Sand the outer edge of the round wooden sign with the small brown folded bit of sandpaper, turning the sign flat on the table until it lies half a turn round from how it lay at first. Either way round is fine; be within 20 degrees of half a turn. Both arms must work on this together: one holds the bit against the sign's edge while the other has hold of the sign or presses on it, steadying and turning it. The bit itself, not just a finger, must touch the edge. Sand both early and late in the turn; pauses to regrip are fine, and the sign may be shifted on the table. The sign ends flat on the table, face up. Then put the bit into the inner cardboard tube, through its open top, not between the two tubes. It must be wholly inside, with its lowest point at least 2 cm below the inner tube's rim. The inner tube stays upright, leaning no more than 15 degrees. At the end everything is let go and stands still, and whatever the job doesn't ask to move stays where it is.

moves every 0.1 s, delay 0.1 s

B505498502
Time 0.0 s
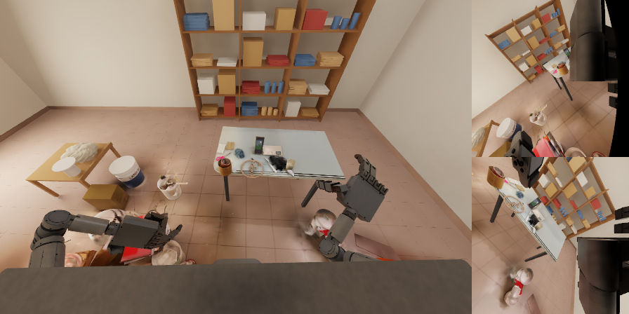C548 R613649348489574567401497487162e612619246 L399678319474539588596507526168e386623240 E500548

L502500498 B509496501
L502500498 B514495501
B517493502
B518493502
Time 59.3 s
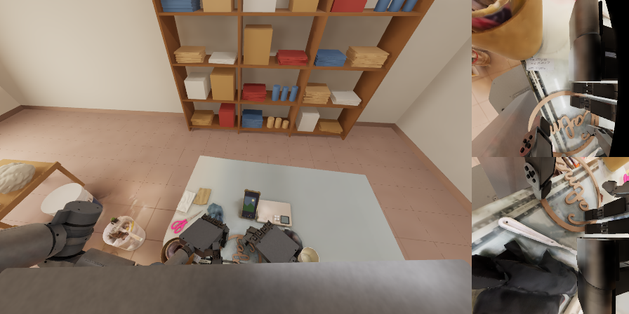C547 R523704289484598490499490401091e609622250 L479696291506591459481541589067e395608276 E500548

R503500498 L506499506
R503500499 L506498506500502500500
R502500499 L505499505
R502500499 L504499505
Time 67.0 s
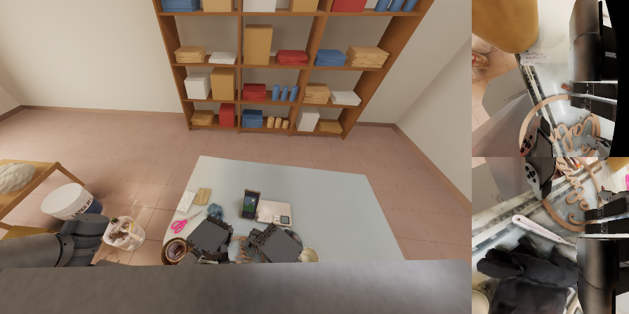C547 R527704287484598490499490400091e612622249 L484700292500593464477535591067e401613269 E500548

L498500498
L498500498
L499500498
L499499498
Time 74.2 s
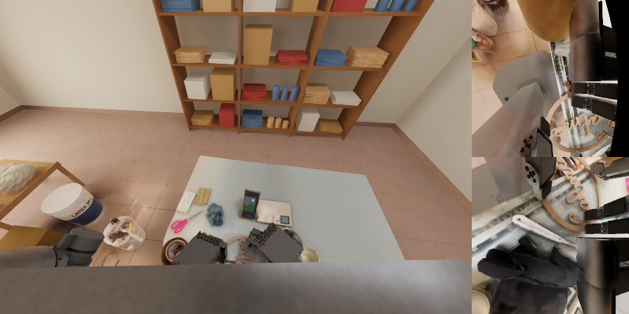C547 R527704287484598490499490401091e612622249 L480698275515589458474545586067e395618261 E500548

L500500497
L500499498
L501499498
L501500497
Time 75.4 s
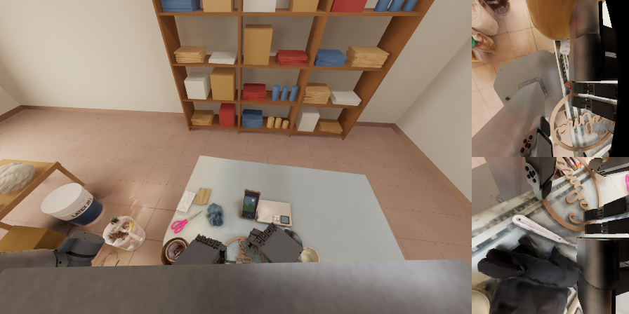C547 R527704287484598490499490401091e612622249 L480698272515590458474544586067e395618259 E500548

L500500498
hold
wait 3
L501499504
L501499507
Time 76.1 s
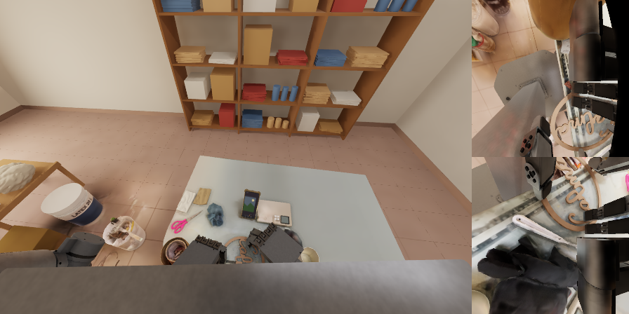C547 R527704287484598490499490401091e612622249 L480699271515590458474545586067e395618259 E500548

L501495507
L501491507
R500496500 L497495509506502502495
R500493501 L494500511512504505495
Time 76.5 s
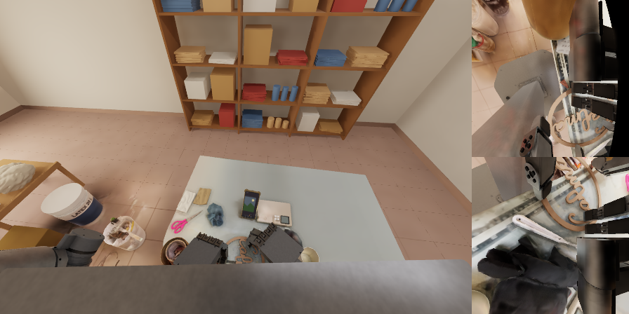C547 R528704287485598491499490400090e613622249 L480696275514591461474541587065e395618260 E500548

R501495501 L496501508509503504500
R500491500 L496501507508504504494
R500487500 L494501510511505505494
R499489500 L496501508509504504500
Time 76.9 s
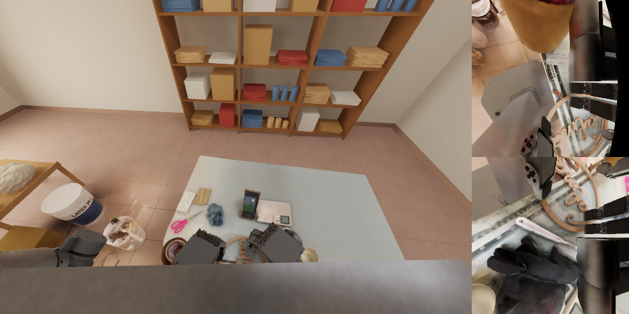C547 R528701287485598490499490401090e616621249 L477697279504597475478525594059e396618260 E500548

R499495500 L496501507509504504495
L494501510512505505495
L495501507508504504500
L496501507508503503495
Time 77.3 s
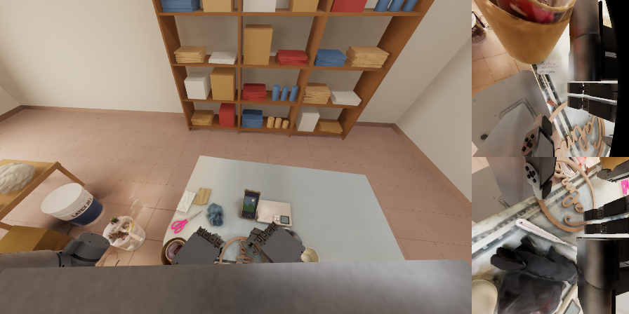C547 R528700287485598490499490401090e618621249 L475698282496599488482511598055e397619258 E500548

L495501509511504504494
L495502507509504504500
L496501507508504504495
L495501507508504504495
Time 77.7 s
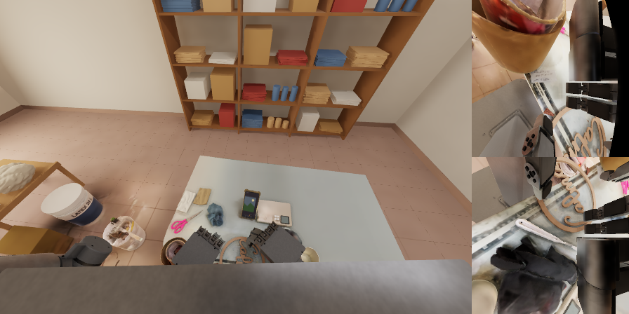C547 R528700287485598490499490401090e618621249 L473699286491600502488497599049e398619257 E500548

L496501506507503503500
L497501506507502503500
L497501505506502503495
L497501504505503502495
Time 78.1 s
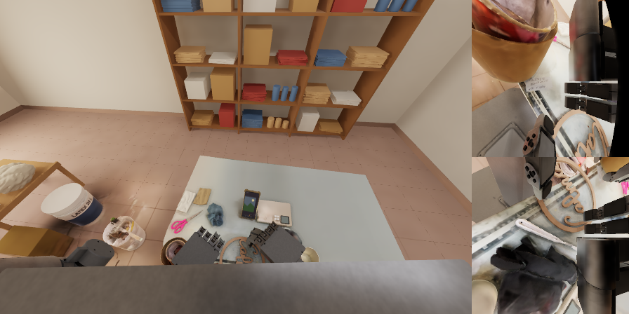C547 R528700287485598490499490401090e618621249 L471699288486598513492485599046e399620255 E500548

L497500504505503502500
L497500504505502502500
L498500504504501502500
L499500503504501502500
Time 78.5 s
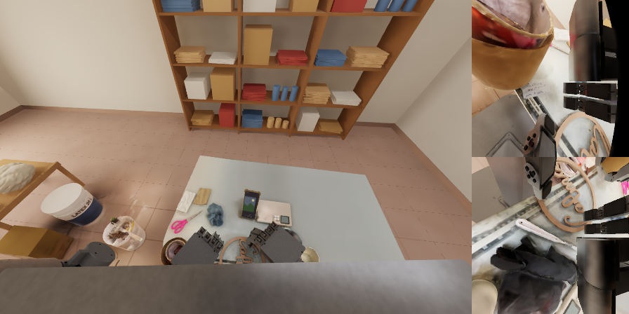C547 R528700287485598490499490401090e618621249 L469700290483596522497477597043e400620254 E500548

L499500502503501501500
L498500502502501501494
L498500503503502501494
L499500502503501501500
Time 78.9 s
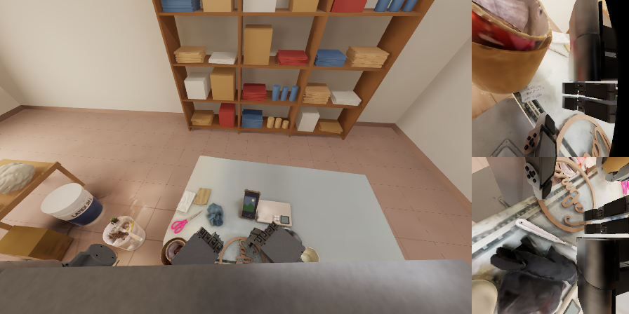C547 R528700287485598490499490401090e618621249 L469700292481595527499473596038e401621253 E500548

L499500502502501501500
L499500502502501501500
L499500502502501501500
L499500502502501501500
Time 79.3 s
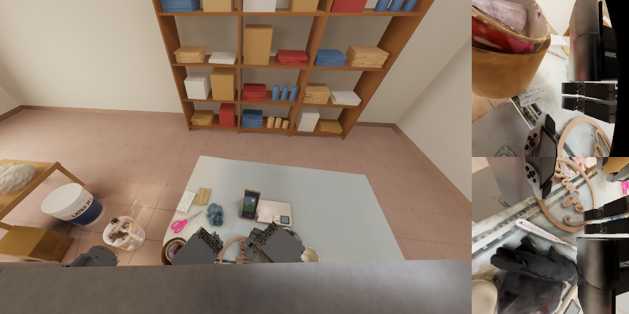C547 R528700287485598490499490401090e618621249 L468700292480593530501470595038e401621253 E500548

L499500502502501501500
L499500502502501501500
L499500502503501501500
L499500502
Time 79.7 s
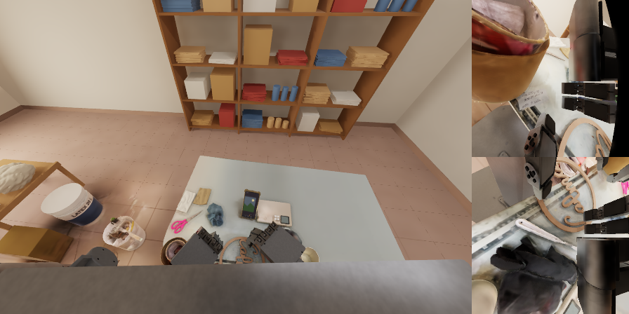C547 R528700287485598490499490401090e618621249 L468700293479592534503466594038e402621252 E500548

L499500501502501501500
L499500502
hold
hold
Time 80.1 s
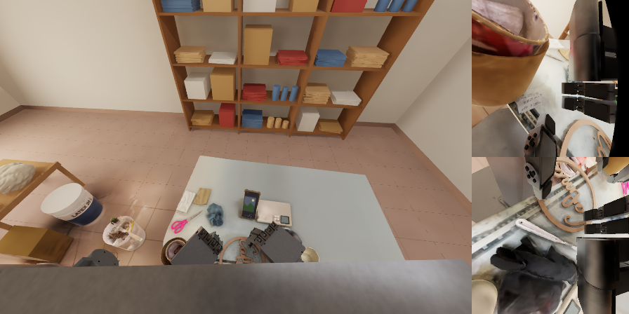C547 R528700287485598490499490401090e618621249 L467700294479591536504464593038e403621251 E500548

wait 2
B497497504
B493494508
B490491512
B487489514
B486488515
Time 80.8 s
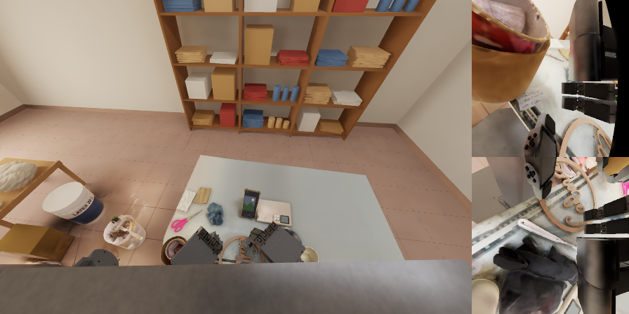C547 R529701284485598490500490401090e620622248 L469701291478591535503464593038e404622248 E500548

B486488515
B486488516
B486488516
B486488516
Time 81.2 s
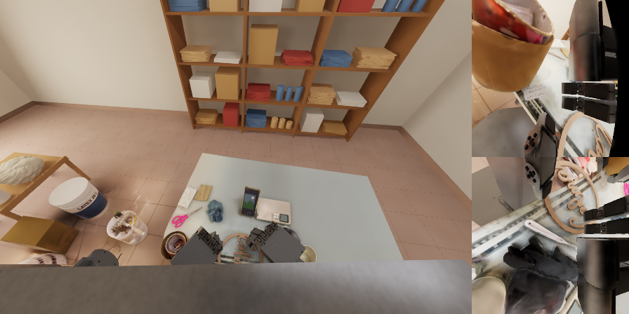C548 R530701284485598490500490401090e621622248 L469702291478591535503464593038e405623247 E500548

B486488516
B486488515
B486488515
B489491511
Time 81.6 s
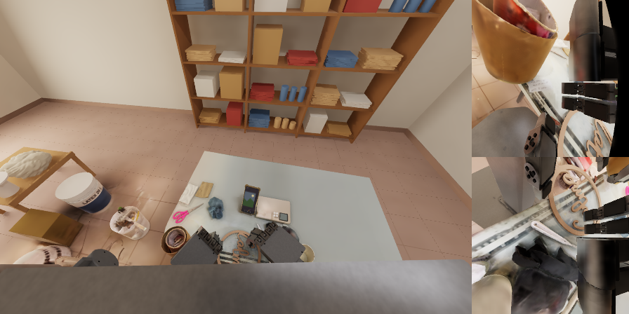C547 R525701286485598490499490401090e616622249 L465702293478591536504464593038e400622250 E500548

B493494508
B496496505
hold
hold
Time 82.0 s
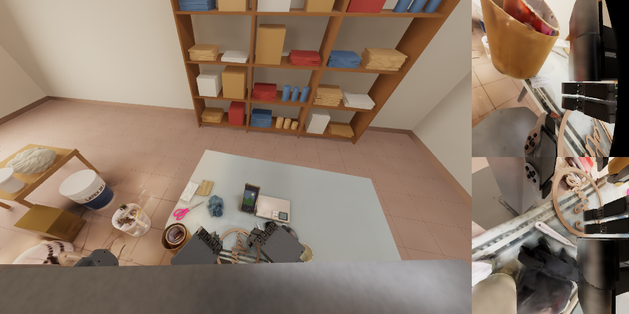C547 R526704291484598490498490401090e616625252 L465704299479591536505464593038e400625257 E500548

hold
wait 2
L500500500501499500500
L501501500501498500500
L500502501500497501500
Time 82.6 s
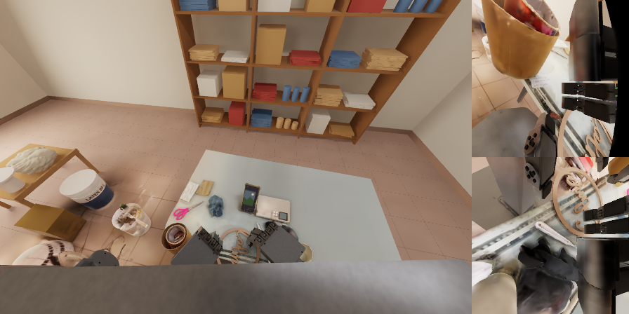C547 R526704291484598490497490401090e616625252 L466705299479591537505464593038e402626255 E500548

L501502501500497500500
L501502500500497500500
L500501500501496500500
L500501501501497500500
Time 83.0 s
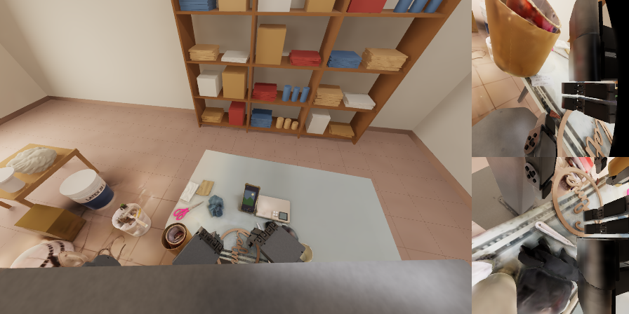C547 R526704291484598490497490401090e616625252 L466706299477590536500463593038e405626252 E500548

L501501500500498500500
L501501500500497500500
L501502500500497500500
L501502500500497500500
